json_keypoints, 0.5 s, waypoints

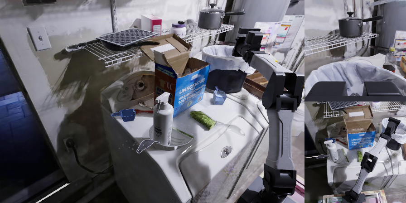R 505 -434 292, 76 -64 -3, -64 -77 -1, 2. Camera 17 535 610, 65 -50 -57, -61 -79 1
{"arm": {"points": [413.7, -357.0, 295.1, 512.7, -425.6, 291.7, 498.3, -442.8, 291.6]}}

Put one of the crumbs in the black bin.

{"arm": {"points": [413.7, -360.4, 293.1, 510.8, -430.8, 282.4, 497.8, -446.0, 282.4]}}
